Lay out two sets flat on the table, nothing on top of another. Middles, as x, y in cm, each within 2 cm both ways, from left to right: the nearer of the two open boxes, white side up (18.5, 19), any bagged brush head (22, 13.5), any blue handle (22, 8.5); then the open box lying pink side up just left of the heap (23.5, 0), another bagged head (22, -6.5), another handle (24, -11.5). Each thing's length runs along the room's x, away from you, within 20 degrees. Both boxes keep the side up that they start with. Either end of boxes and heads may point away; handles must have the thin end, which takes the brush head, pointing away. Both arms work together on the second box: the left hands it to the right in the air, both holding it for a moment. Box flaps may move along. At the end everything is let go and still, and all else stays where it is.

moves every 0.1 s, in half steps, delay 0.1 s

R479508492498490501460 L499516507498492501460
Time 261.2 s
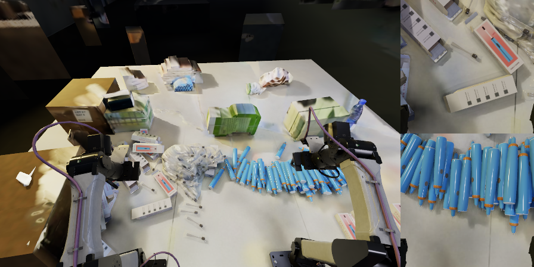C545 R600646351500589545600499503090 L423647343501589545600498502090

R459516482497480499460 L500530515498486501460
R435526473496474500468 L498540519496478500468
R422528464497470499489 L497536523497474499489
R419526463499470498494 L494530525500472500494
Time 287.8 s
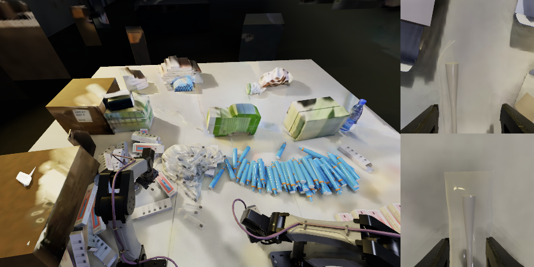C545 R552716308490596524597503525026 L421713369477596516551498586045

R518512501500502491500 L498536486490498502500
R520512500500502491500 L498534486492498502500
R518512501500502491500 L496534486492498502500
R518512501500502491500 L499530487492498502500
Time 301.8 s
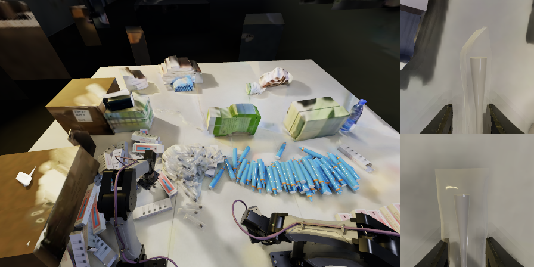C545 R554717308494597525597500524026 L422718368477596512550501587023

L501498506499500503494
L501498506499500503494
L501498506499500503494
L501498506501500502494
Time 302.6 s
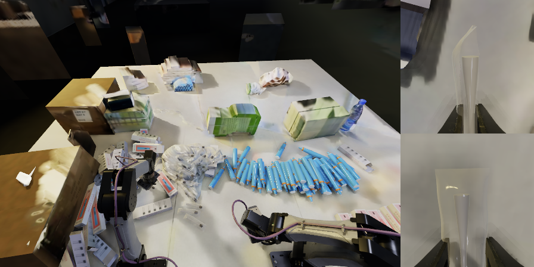C545 R554717308494597525597500524026 L422718367477597511550502587008

L500498509
L498498510
L498498510
L498498510
L498498510
L498498510
L500498509
L499498507
L498500505
L497500503
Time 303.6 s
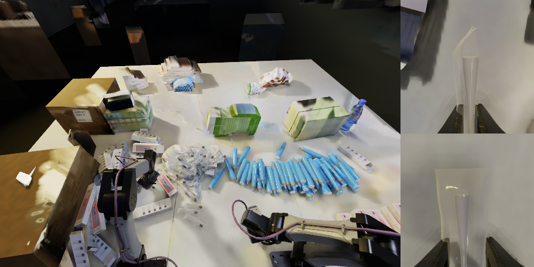C545 R554717308494597525597500524026 L422717368476596512550502587008

L497500503
L497500503
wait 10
L500486500
L500472500
L500456500
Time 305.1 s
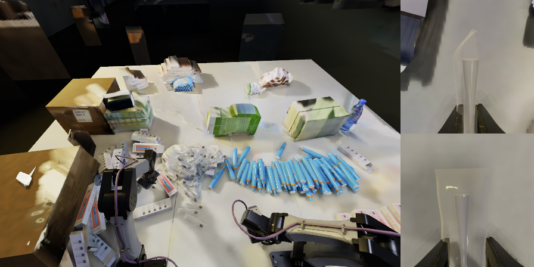C545 R554717308494597525597500524026 L421717368476596512550502587008

L502446499
L501438497
L501430497
L499440498
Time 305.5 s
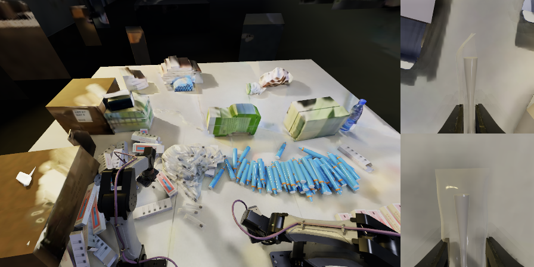C545 R554717308494597525597500524026 L421713369476597510550504587008

L501456497
L500472496
L500478496
L499478498
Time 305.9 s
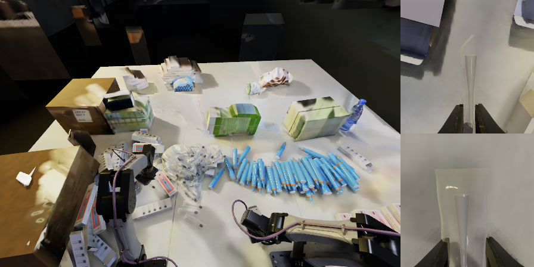C545 R554717308494597525597500524026 L421709369476597510550504587008

L500478500
L500478500
L500478500
L500478500
L503480501
L502486499
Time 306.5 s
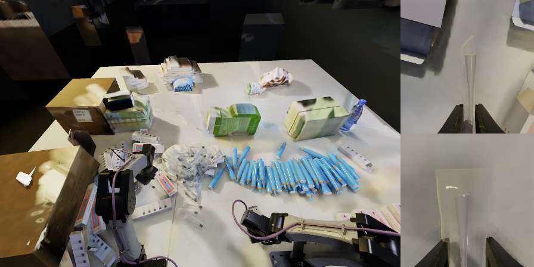C545 R554717308494597525597500524026 L421707369476596511550503587008

L501498497
L500504496
L500504496
L500504496
L500504496
L501504497
L501504497
L501504497
L500504496
L500504496
L501504497
L501504497
L501504497
L500504496
L500518496498500501520
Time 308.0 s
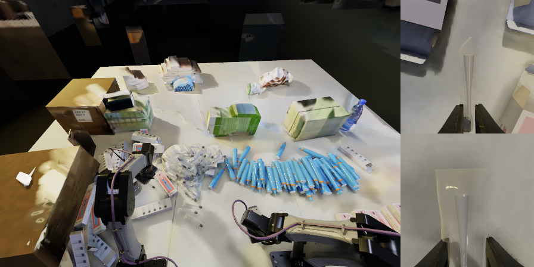C545 R554717308494597525597500524026 L421706369476596512550501587008

L500532496498500501520
L500544496497500499512
L500552500
L500556504
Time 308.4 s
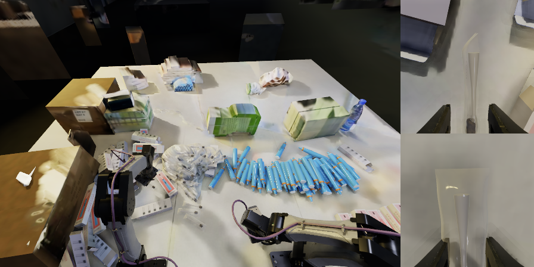C545 R554717308494597525597500524026 L421708368476596512550502587027

L502562504
L501552502
L503538501
L501526502498500501495
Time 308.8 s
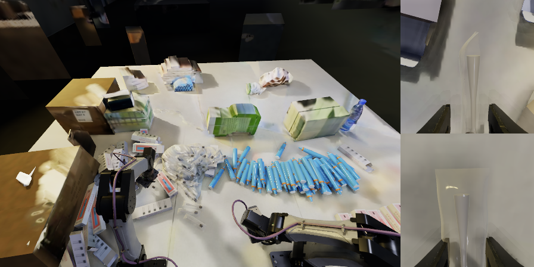C545 R554717308494597525597500524026 L421713368476596512550502587027

L502524499497500499495
L500526496496500500491
L500526496496500500491
L501526493496500500491
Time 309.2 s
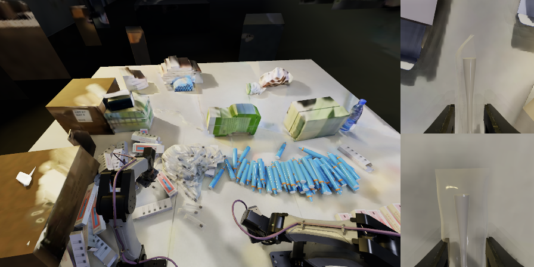C545 R554717308494597525597500524026 L421713369476596513550501587019

L501526493496500500492
L499524494496500500494
L500522496496500500495
L501522497496500500495
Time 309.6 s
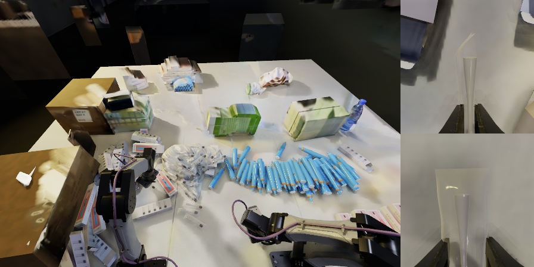C545 R554717308494597525597500524026 L421713369476596513550501587006

L501522497
L498522496
L500522496
L500522496
L501508497496500500506
L500494496
L501480497
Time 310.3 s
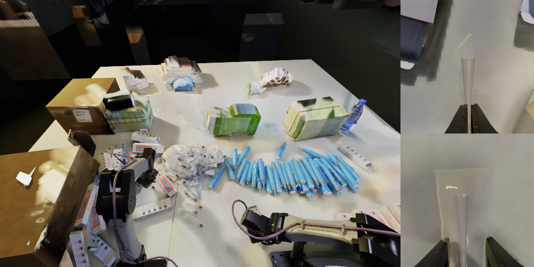C545 R554717308494597525597500524026 L421713368476596513550501587002

L500464500
L500454504
L500446504
L499458503
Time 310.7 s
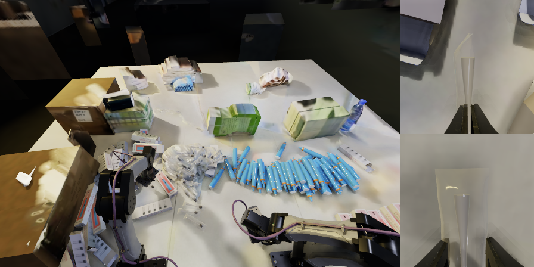C545 R554717308494597525597500524026 L421710368476596511550503587002

L499474503
L500490500
L501494502
L500494504
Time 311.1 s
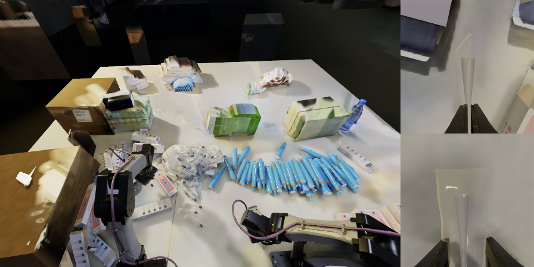C545 R554717308494597525597500524026 L421706368476596511550503587002

L499494507
L499494507
L501494506
L502494508
L500494509
L499494507
L499494507
L502494508
L502494508
L500494509
L499494507
L499494507
L500494509
L500494509
L500494509
L500494509
L500494509
L501494506
L500498504
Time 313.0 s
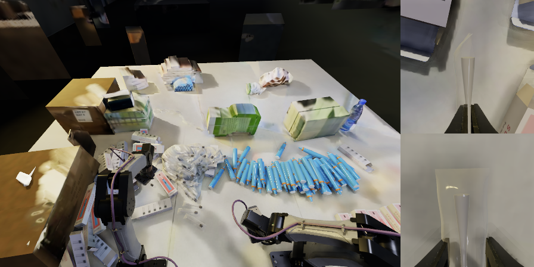C545 R554717308494597525597500524026 L421706368476596511550503587002

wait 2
L510490493500510500500
L519482484500520500500
L530478475500536500500
L539480465499548498500
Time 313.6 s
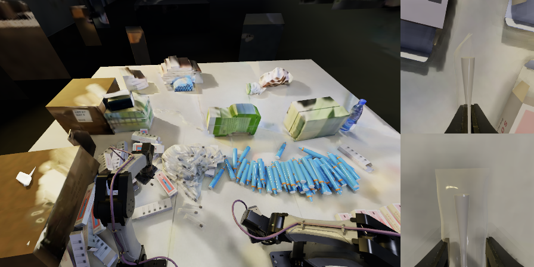C545 R554717308494597525597500524026 L422703368476596513553502584002

L543494460497556499500
L544504462497560497500
L548510467498562496500
L549510468498562496500
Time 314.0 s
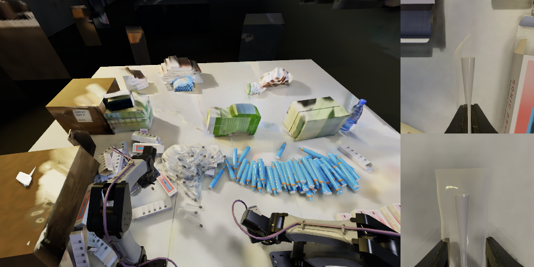C545 R554717308494597525597500524026 L428701361479596518573503569002

L551508472500564496500
L549506473500564496500
L549506473502564495500
L550508470502564495500
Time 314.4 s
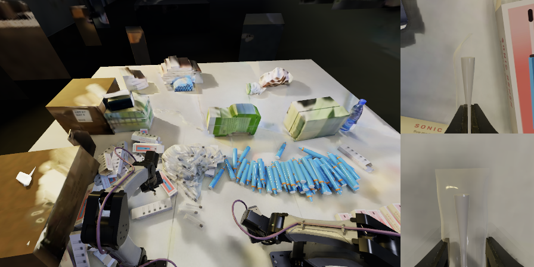C545 R554717308494597525597500524026 L434701356485596522589504545002

L552508469500564496500
L553508471500564496500
L553508471500564496500
L551510468500564496500
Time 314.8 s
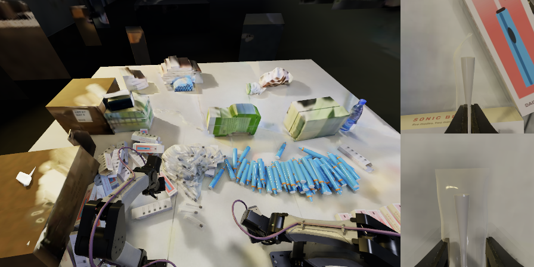C545 R554717308494597525597500524026 L440700351492597525599504517002

L552508465500564496500
L553508467502564495500
L553508467501564493500
L552510465499564494500
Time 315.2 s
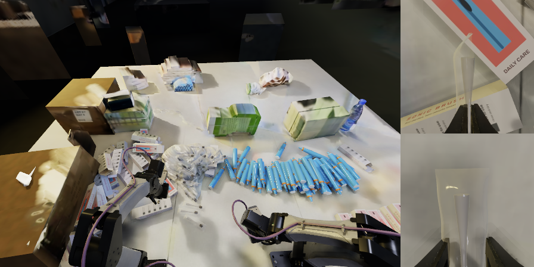C545 R554717308494597525597500524026 L446700346499597526599504487002

L554510464499564494500
L555510461499564494500
L554510460499564494500
L551508459497564495500
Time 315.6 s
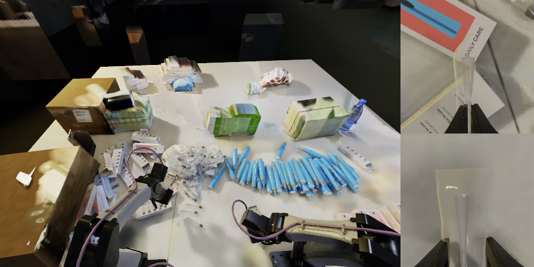C545 R554717308494597525597500524026 L453700341507596525591504459002

L551510457499564498500
L550510455502562504500
L551512452505562506500
L547510454508560507500
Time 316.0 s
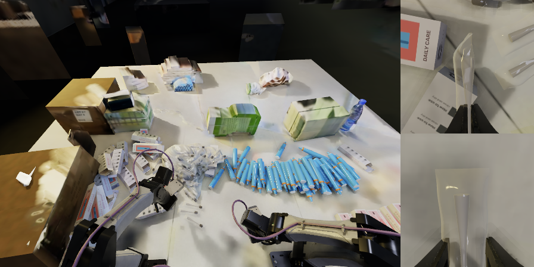C545 R554717308494597525597500524026 L460700336513596524575507434002

L542512458510558508500
L538510463513556509500
L540510466516556506500
L540510468518554505500
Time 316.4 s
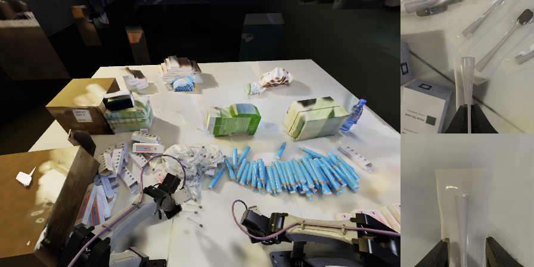C545 R554717308494597525597500524026 L467700329515596524551514415002

L541510470518554505500
L543510469519556502500
L544512471519556502500
L544512471520556500500
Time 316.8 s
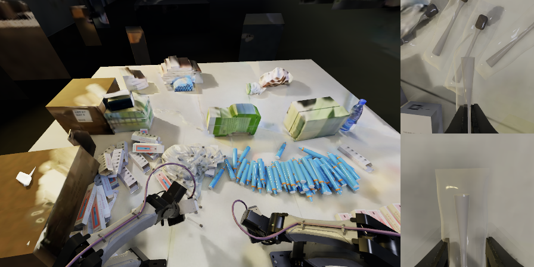C545 R554717308494597525597500524026 L472701323519594528526523406002

L546510470520556500500
L547510472521554497500
L548510471520556495500
L548510471519556493500
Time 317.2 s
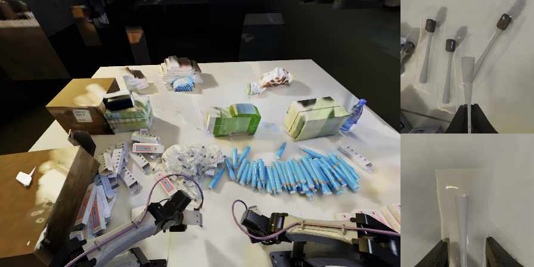C545 R554717308494597525597500524026 L478702318525592530499532405002

L548510471519556493500
L551510468520556491500
L553508467518558487500
L554508464517558485500
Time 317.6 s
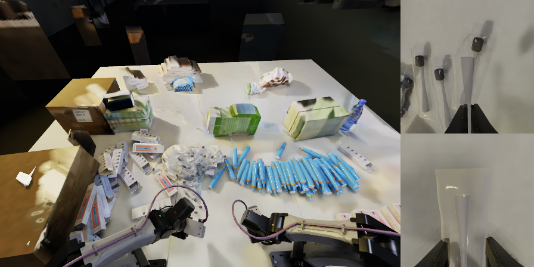C545 R554717308494597525597500524026 L484703313533589531474540412002

L557506465515560484500
L559506462514562483500
L560504459513562481500
L560506457513562481500
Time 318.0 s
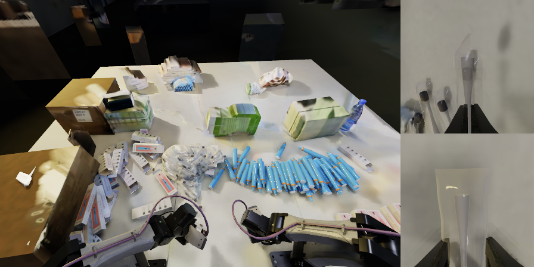C545 R554717308494597525597500524026 L489704309544585528454548426002

L560506454512562479500
L560506454511562477500
L559510451510564478500
L557510452509564476500
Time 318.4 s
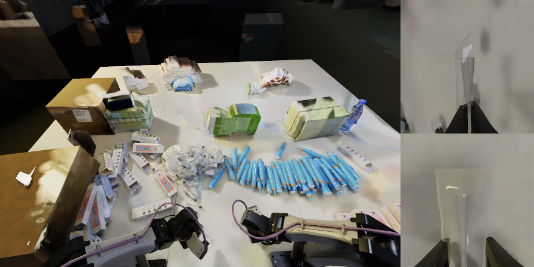C545 R554717308494597525597500524026 L496705304556581520439556444002

L553518453508566474500
L550522455505564473500
L538516463503550477500
L530512471503538477500
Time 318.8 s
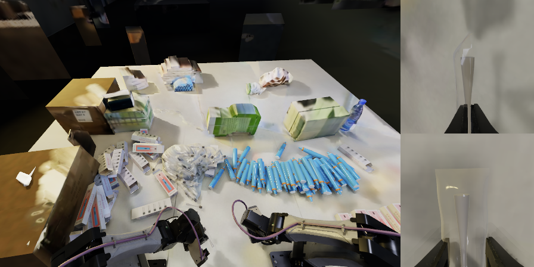C545 R554717308494597525597500524026 L501709299564577506429561464002

L526510479504528476500
L518518481502524479500
L514518483500520480500
L513512485499516483500
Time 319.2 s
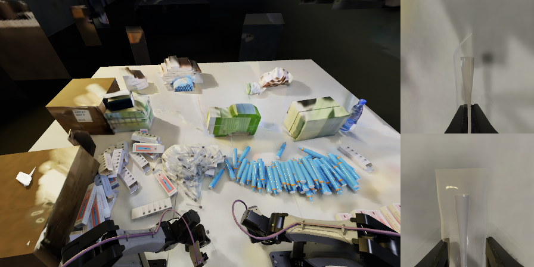C545 R554717308494597525597500524026 L503713297568573500429566474002

L514510487500512485500
L511510486497510488500
L507514486495508489500
L504512485496508491500
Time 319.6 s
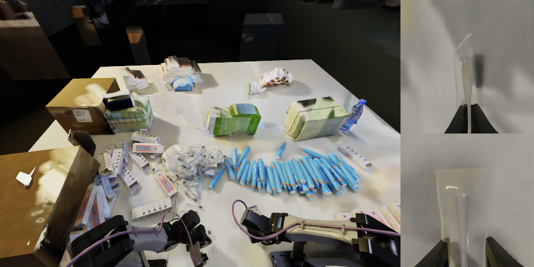C545 R554717308494597525597500524026 L505714297571570499431569477002

L500510485495506494500
L495510485494506496500
L494510483495506498500
L494510483495506498500
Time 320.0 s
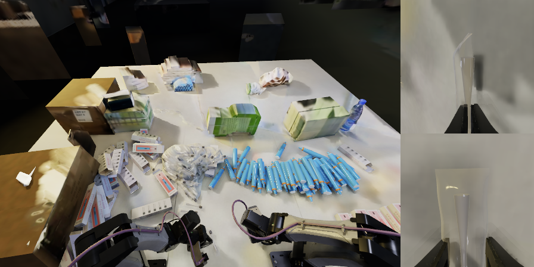C545 R554717308494597525597500524026 L506714297573569499433571478002

L492510484493506499500
L492510484493506499500
L494510483493506499500
L494510483493504499500
L492510484493504499500
L492510484493504499500
L492510484493504499500
L492510484493504499500
L494510483492504497500
L495510485493504499500
L494508487493504499500
L495508489494502501500
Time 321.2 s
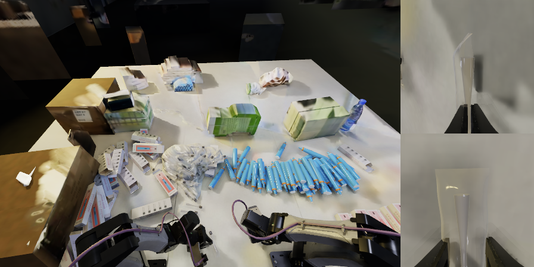C545 R554717308494597525597500524026 L506715296574568498433572479002

L493508490494502501500
L496508491
L494508492
L494508492
L494508492
L494508492
L496508491
L494508492
L494510492
L494512492
L496512491496502502514
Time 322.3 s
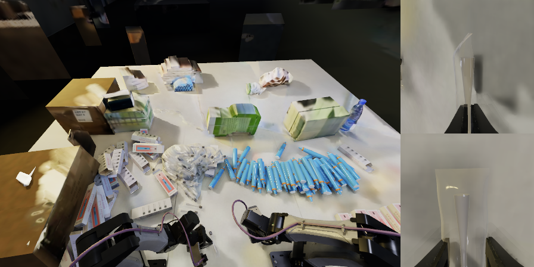C545 R554717308494597525597500524026 L506715296574567497434572479002

L494510492495502503507
L494510492
L497506493
L495508494
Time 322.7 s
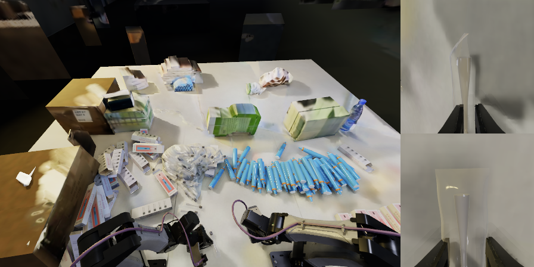C545 R554717308494597525597500524026 L506715296574567497434572479008

L495508494
L495508494
L492510493
L489512490
L487512491
L484514490
L479512488497502503505
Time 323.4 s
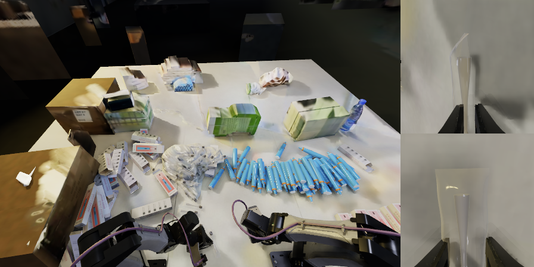C545 R554717308494597525597500524026 L506715296574567497434572478008

L476508487497502503505
L474504486491500519500
L474498486486500533500
L474494488483500543500
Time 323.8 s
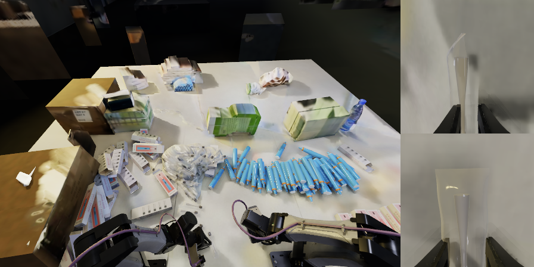C545 R554717308494597525597500524026 L503715295572569496432570478012

L475492489481500550500
L474494486481502555500
L472496482480502558500
L470498483481502559500
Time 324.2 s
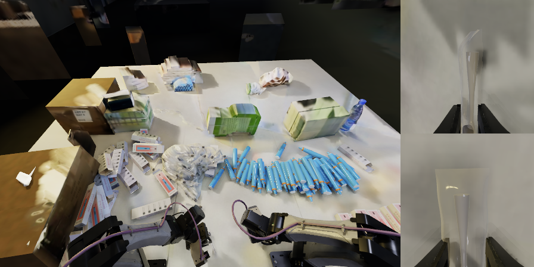C545 R554717308494597525597500524026 L504711296558581491420554473012

L468502484479500560500
L471498485479500560500
L474496486481498559500
L475494485481498559500
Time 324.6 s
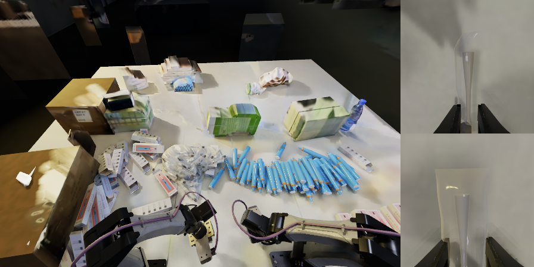C545 R554717308494597525597500524026 L504710296536592483409530470012

L474494486481498559500
L472498487485498544500
L469500486490498531500
L468500484494498520500
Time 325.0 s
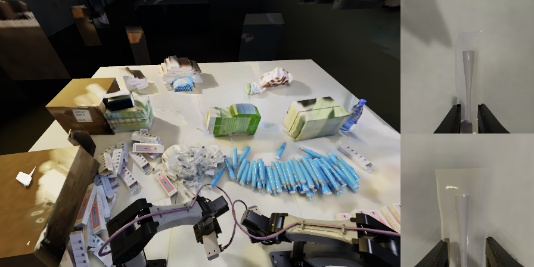C545 R554717308494597525597500524026 L504709296516596477405508469012

L478498486495498513500
L487498491496498511500
L490498492497500508500
L492498493499500507500
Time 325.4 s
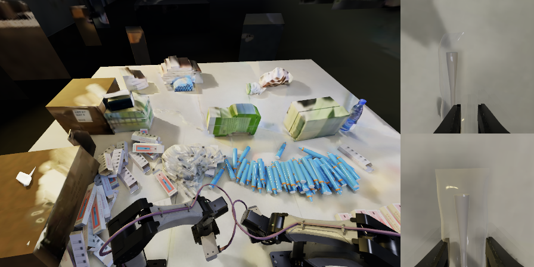C545 R554717308494597525597500524026 L502709295512596475405504468012

L495498494498500505500
L495498494498500505500
L495498494498500505500
L495498494498500505500
L495498494498500505500
L496498495
L498498496
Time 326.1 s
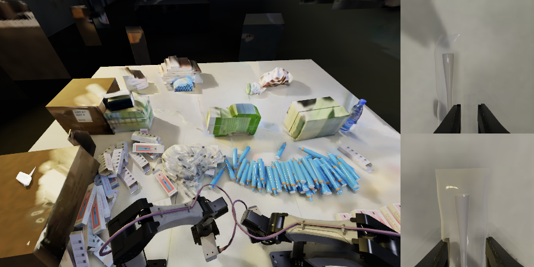C545 R554717308494597525597500524026 L501709295511596474405502468012

hold
hold
hold
hold
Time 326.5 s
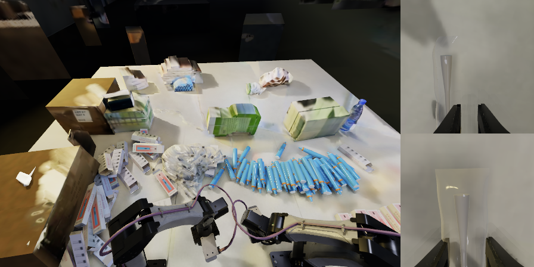C545 R554717308494597525597500524026 L501709294510596474405501468012

L511506506
L521514512
L526522514
L524526513502502499500
L518522511
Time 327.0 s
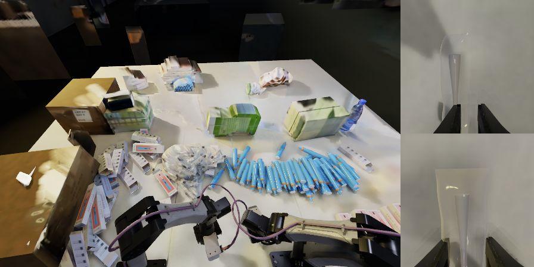C545 R554717308494597525597500524026 L503711295508596473405499468012

L515520509
L512518508
L511520506
L506516504
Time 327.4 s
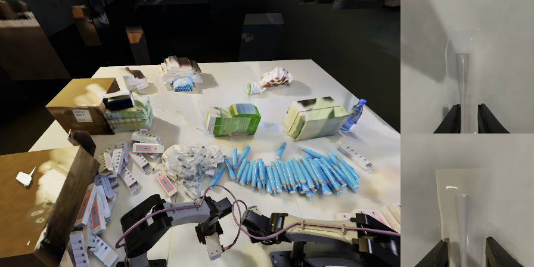C545 R554717308494597525597500524026 L505714296508596474405499468012

L503516503
L500516500
L499520498
L497522499
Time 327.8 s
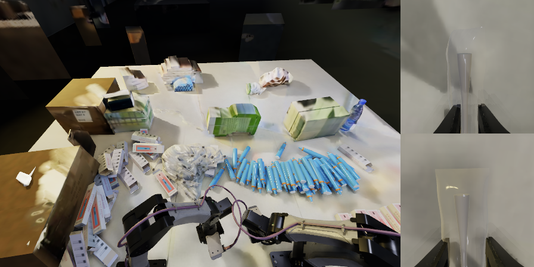C545 R554717308494597525597500524026 L506715297509596474405501468012

L495520498
L495518498
L492518497
L492518497
L492518497
L492516497
L492516497
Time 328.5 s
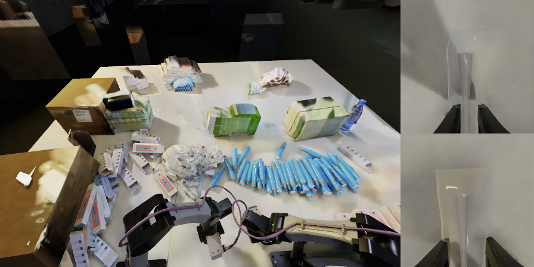C545 R554717308494597525597500524026 L506716297510596475405501469012

L492516497
L492516497
L492502497
L492488497
L492482497
L492478497
L492480497498502501495
L495482498500502500495
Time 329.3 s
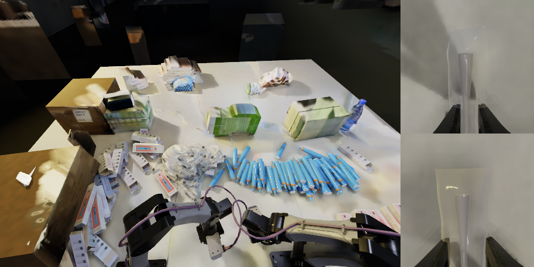C545 R554717308494597525597500524026 L506716297509596474405500469012

L498486501501502497495
L501492502501502497495
L501496502501502497495
L501502502501502497506
